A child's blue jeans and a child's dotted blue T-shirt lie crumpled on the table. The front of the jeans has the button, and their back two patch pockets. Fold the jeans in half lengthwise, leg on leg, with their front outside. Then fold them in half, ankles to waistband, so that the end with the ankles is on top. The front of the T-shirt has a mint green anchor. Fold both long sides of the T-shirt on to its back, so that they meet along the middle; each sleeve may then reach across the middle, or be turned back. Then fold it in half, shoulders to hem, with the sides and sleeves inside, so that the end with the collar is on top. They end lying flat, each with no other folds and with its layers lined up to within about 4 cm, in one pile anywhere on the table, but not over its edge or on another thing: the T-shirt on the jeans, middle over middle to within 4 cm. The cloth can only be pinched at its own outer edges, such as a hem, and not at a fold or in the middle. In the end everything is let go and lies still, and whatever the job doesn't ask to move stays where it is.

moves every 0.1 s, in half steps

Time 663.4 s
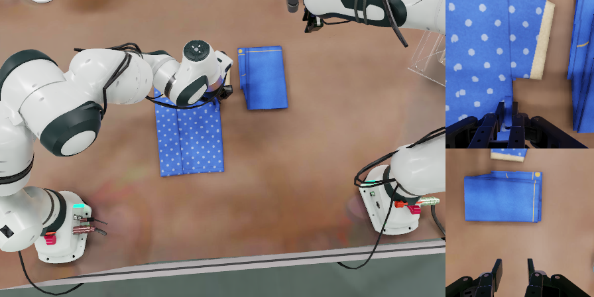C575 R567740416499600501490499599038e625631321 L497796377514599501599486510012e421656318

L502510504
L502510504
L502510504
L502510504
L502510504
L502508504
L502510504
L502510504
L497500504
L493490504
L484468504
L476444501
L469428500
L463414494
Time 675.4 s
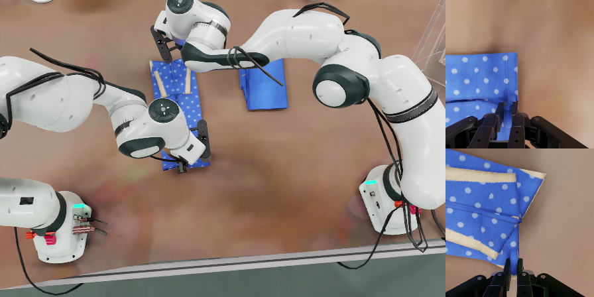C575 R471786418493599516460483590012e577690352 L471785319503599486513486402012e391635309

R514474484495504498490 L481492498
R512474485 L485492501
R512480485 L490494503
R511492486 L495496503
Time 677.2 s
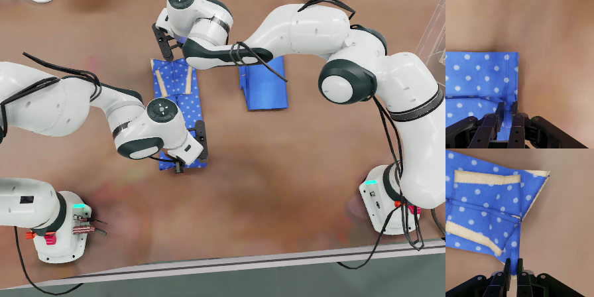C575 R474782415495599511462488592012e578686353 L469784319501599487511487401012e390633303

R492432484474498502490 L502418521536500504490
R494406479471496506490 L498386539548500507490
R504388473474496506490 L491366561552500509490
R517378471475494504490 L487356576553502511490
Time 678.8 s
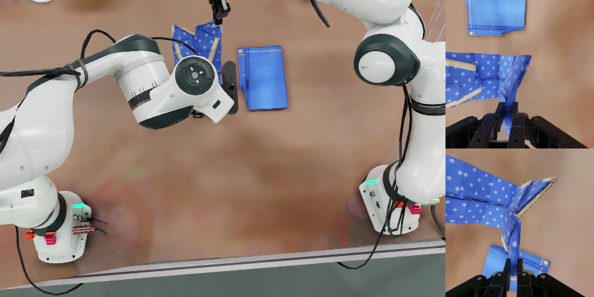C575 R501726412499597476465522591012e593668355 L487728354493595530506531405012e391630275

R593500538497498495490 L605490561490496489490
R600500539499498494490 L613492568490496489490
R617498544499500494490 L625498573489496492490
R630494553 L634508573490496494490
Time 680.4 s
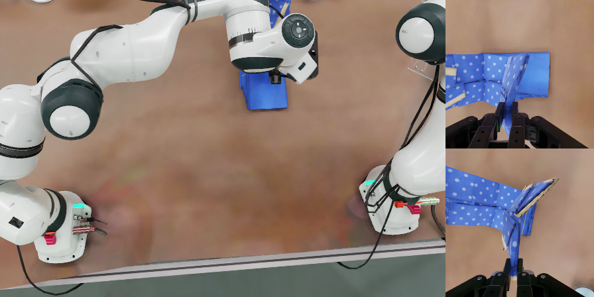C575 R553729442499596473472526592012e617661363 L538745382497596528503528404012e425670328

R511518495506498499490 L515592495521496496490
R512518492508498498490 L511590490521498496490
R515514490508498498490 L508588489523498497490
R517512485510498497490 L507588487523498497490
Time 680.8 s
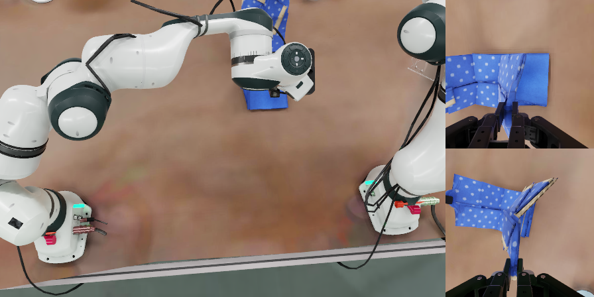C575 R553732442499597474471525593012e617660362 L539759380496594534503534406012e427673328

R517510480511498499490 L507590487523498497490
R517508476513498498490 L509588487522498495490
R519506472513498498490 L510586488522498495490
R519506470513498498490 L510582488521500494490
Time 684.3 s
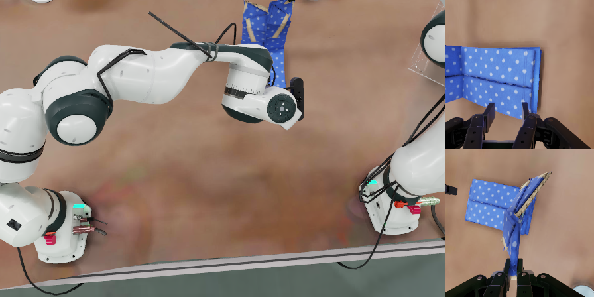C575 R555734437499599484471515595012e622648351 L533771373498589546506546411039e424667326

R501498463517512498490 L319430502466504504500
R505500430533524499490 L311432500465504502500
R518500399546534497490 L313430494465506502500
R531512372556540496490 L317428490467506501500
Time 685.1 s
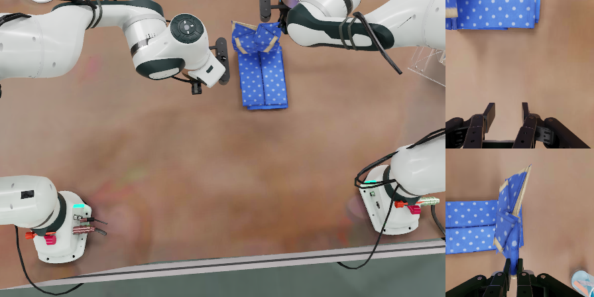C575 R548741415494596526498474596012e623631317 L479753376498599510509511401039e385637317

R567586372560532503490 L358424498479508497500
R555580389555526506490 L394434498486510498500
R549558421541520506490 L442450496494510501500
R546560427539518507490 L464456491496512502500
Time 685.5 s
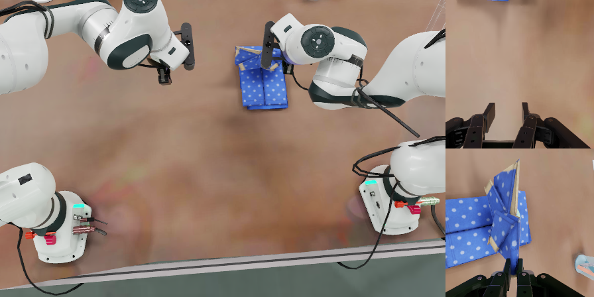C575 R551753398495587549510452587012e620630301 L460747378500600502510502401039e382630301

R538568434538516508490 L495462485496512502500
R534584426542516508490 L509464487497512499500
R537602418540514504490 L520466490497512499500
R549614421540514500490 L527468491496512497500
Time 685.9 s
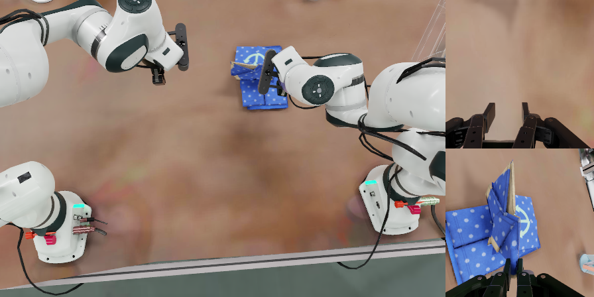C575 R547762386489580559519443580012e607636287 L456746378498600502510502401039e385629295

R562616437543514492490e304720248 L530470489496512497500
R572604465547512487490 L531470491495512496500
R568576497549510486490 L529472494495510496500
R556558509545506491490 L521476498498508496500
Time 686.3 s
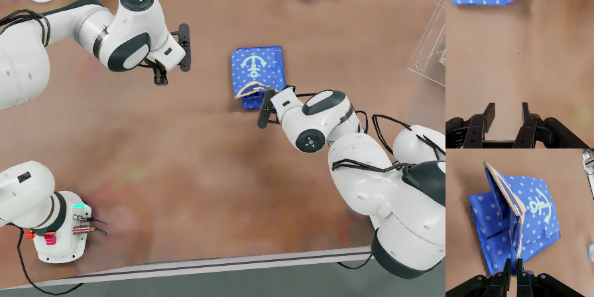C575 R550779374493571570521433571012e588657261 L459744376499600501506501400039e385629294

R544534511531504495490 L512484501
R534514514521504498490 L504494503
R528498515512504501490
R524494512505504502490 L498504501
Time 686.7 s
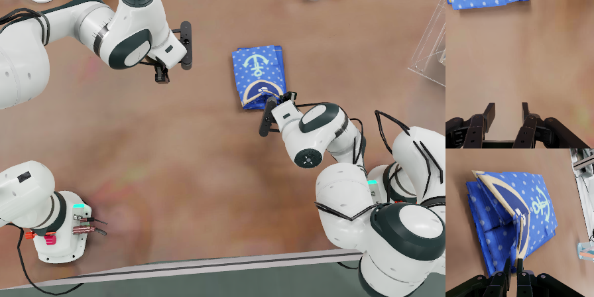C575 R552783375495564577519425563012e584673249 L460742377500600500504500400039e386629293

R522496507501504502526
R522496504501504502526
R521496505501504502526 L499504498
R516496505501502502518 L499504498
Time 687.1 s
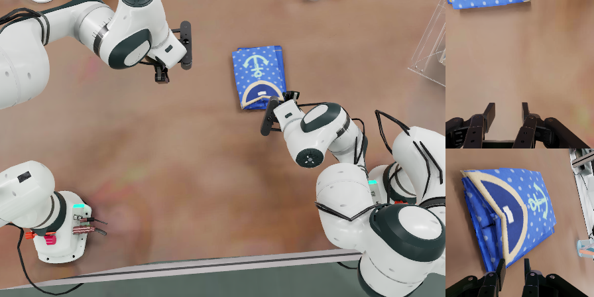C575 R554783375496564577520425563033e584673248 L460742377500600500504500400039e385629293

R510476493501502502509 L499504498
R504458482 L499504498
R502426477491496496500
R503404471477494489500
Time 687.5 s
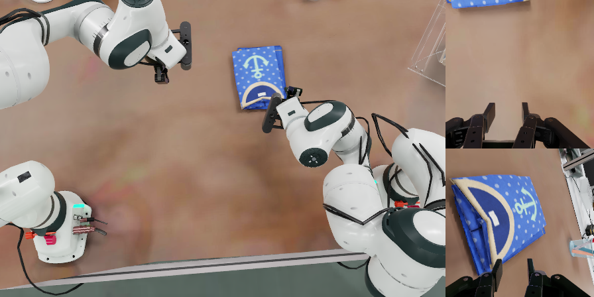C575 R554774376494561579522423560038e590668248 L460743376500600500504500400039e385629293

R506402499448488482500e712196771
R513418525418484475500e744206842
R517450543388478470500e728262860
R519486551376474464500e681328841
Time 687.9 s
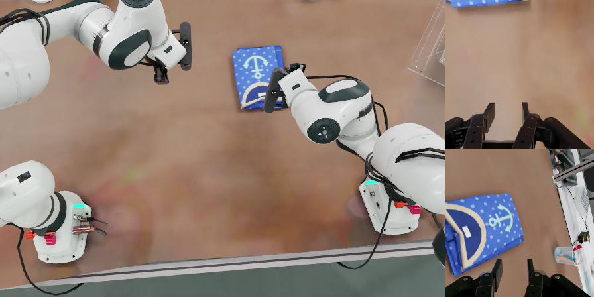C575 R552750381491569572519430569038e613641264 L460743376499600500504500400039e385629293

R520512548380472462500e628390796
R517498561374462461500e577436761
R510474571370454465500e532468739
R500466565379452474500e501488708
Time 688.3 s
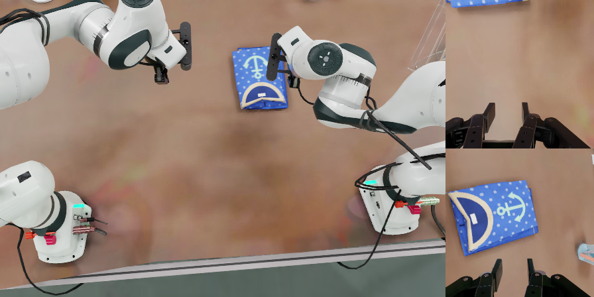C575 R555747389499590543510457590038e627629290 L460743376499600500504500400039e385629293

R489458557390452482500e479502688
R478468540412458491500e469506651
R472482528440468497500e466510614
R474500515467478497500
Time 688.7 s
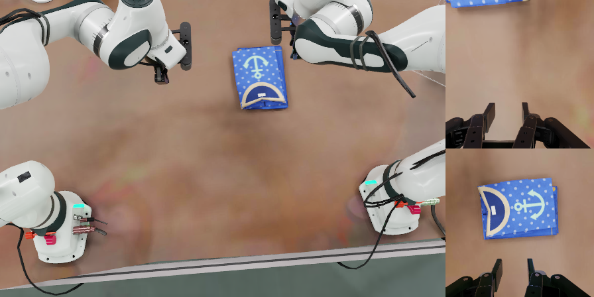C575 R555741396498600508496492600038e627629306 L460743376500600500504500400039e385629293

R479510499482484496500
R487506491489488497500
R494500492492490497500
R497496495494492496500
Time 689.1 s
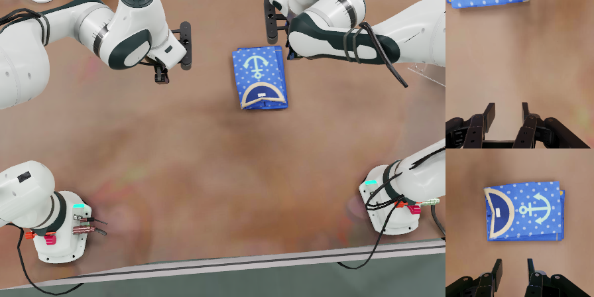C575 R553743395499600503492497600038e625629310 L460743376500600500504500400039e385629293

R500496500495494498500
R499498503
hold
hold
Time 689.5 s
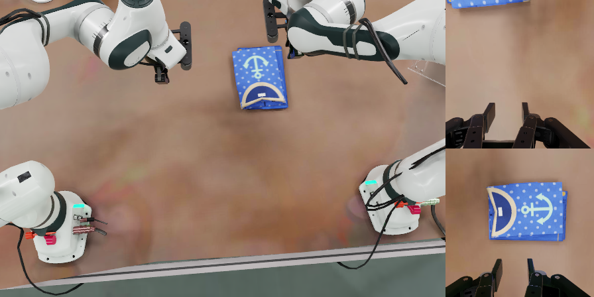C575 R553742395499600501490499599038e624629311 L460743376500600500504500400039e385629293

hold
hold
hold
hold
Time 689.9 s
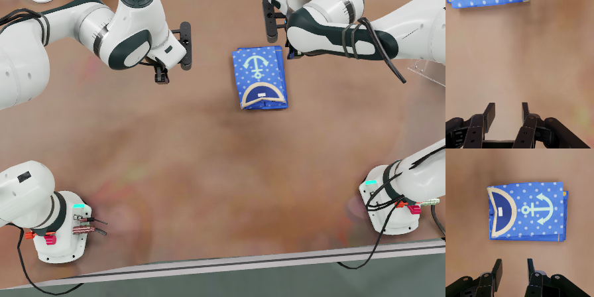C575 R553742395500600501490499599038e624630311 L460743376500600500504500400039e385629293

hold
hold
hold
hold
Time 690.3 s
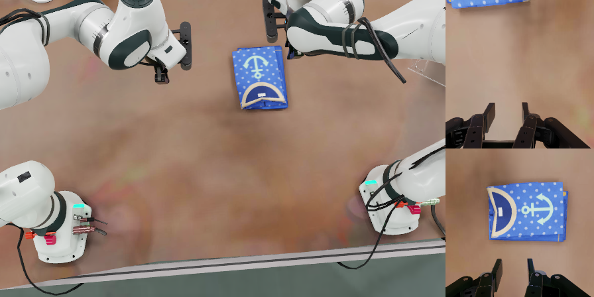C575 R553742395500600501490499599038e624630311 L460743376500600500504500400039e385629293

hold
hold
hold
hold
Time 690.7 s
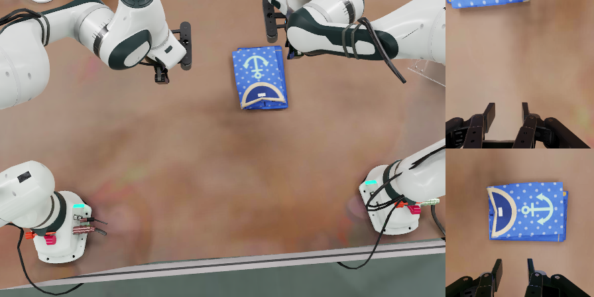C575 R553742395500600501490499599038e624630311 L460743376500600500504500400039e385629293

hold
hold
hold
hold
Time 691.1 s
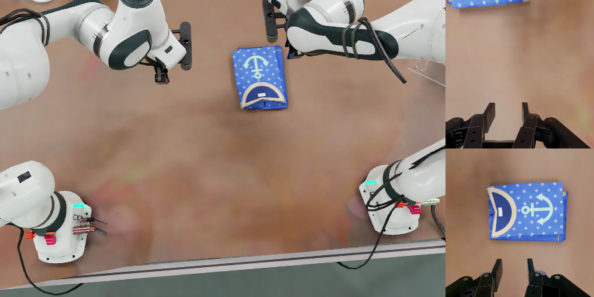C575 R553742395499600501490499599038e624630311 L460743376500600500504500400039e385629293

done
